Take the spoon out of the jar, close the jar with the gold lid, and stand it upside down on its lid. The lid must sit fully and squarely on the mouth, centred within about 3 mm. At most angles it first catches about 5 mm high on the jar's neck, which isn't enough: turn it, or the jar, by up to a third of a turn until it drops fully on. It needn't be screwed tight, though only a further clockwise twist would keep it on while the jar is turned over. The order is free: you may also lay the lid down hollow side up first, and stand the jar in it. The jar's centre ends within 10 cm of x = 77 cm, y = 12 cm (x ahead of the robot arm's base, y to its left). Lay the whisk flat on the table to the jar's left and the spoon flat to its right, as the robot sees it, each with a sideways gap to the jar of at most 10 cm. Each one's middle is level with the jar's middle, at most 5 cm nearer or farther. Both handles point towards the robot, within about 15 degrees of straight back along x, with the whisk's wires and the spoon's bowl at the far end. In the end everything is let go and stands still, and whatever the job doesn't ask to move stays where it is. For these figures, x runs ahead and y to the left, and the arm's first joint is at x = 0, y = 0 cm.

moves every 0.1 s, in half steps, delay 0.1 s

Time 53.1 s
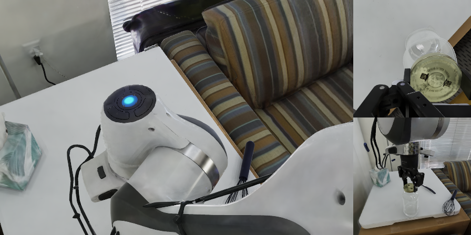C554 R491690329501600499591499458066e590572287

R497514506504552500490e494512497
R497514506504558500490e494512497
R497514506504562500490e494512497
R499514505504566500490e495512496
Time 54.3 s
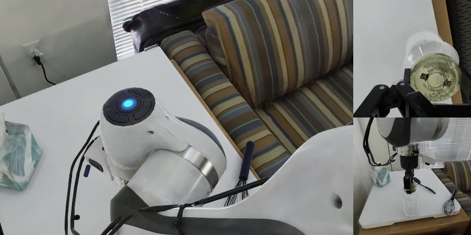C554 R491691329501600498517498401066e590573286

R502506503503580501490e500504496
R502506503504578500490e500504496
R502506503504578500490e500504496
R502506503504576500490e500504496
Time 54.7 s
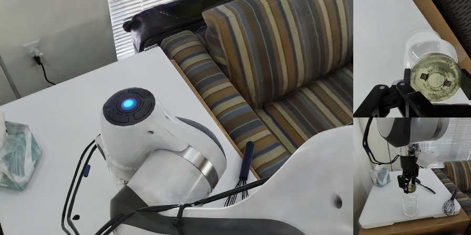C554 R491691329501600498478498403066e590573286

R502506503504572500490e500504496
R502506503504570500490e500504496
R503506505504568500490e501504495
R505506504504564500490e501502495
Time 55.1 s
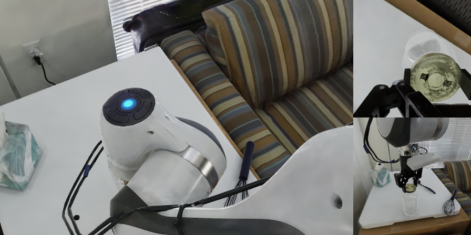C554 R491691328500600498445498417066e590573286

R505506504504560500490e501502495
R505506504504556500490e501502495
R505506504504550500490e501502495
R506506503503546498490e501502495
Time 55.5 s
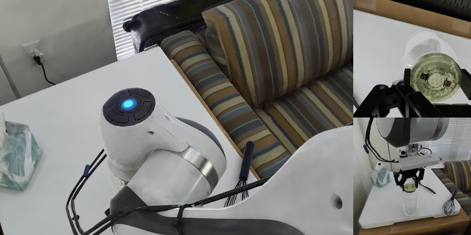C554 R491691329500600498423498436066e590573286

R506506503503540498490e501502495
R506506503503534498490e501502495
R506506503503526498490e501502495
R506506503503518498490e501502495
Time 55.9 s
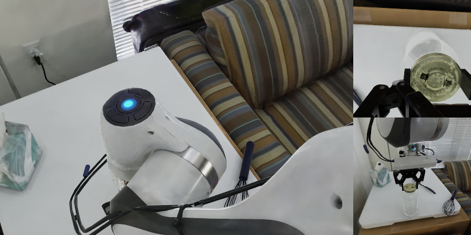C554 R491691329499600498413498450065e590573286

R506506503504512500490e501502495
R506506503504510500490
R506506503504508500490
R506506503503506498490
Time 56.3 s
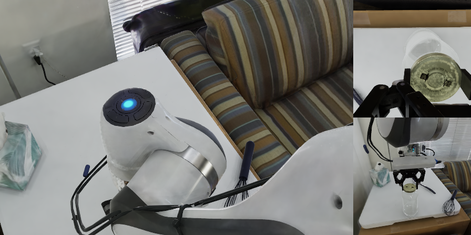C554 R491691329499600498411498454065e590573286

R506506503503506498490
R506506503503504498490
R506506503
R506506503
R506506503
R505494504
R504484502
R501476502
R500468500
R500468500
R500468500
R501468502
R501468502
R503472501
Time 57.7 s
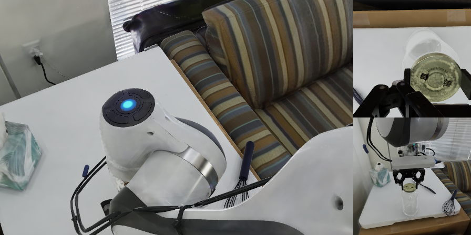C554 R490690329499600499410499456065e590573286

R503478498
R505486497
R505492497
R503496498
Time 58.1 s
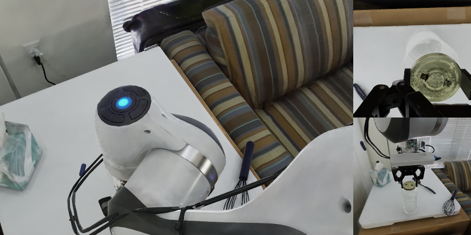C554 R490687329500600500410500456065e591572286

hold
hold
hold
hold
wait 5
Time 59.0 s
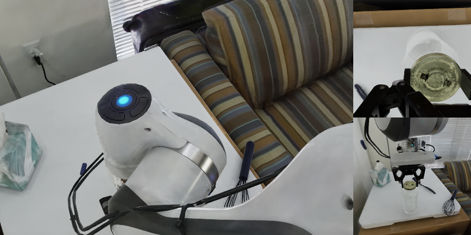C554 R491687329500600500410500457065e591572286

hold
R501472506
R503442512
R516424551499514503490
R531416584498528501490
R546438619498540501490
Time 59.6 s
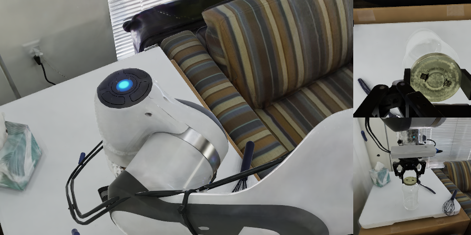C554 R491680333499600500409499459065e592569288

R555464637499548498490
R556486643499554498490
R553498645502556499490
R544498643500556500490
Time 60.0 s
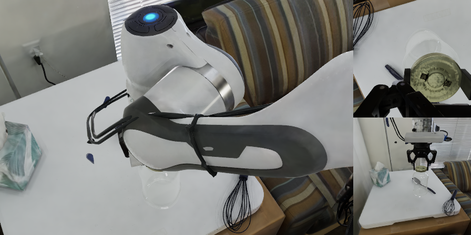C554 R500674355500600499402500482065e593564294

R538496640501556502490
R533494640501556502490
R529496645502558503490
R529498648502558503490
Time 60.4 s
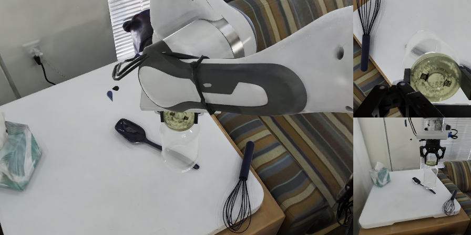C554 R509673378501600499401501511065e591564302

R523500651504558502490
R516508641504552500490
R508516632504548500490
R496542600504534500490
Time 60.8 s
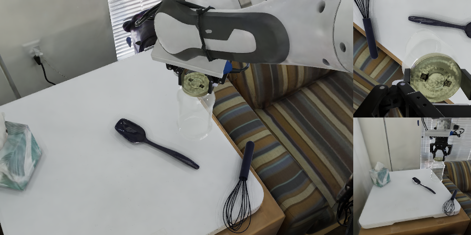C554 R518673400500600498408500539065e587566311

R485566569504522500490
R476580537504512500490
R470584520506506499490
R467570515507502500490
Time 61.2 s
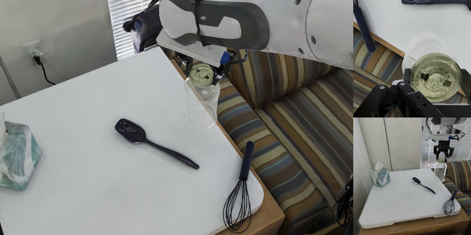C554 R521681409500600496413502550065e583572317

R466558517510502501490
R468546521509502504490
R469540523509502504490
R472530523507502505490
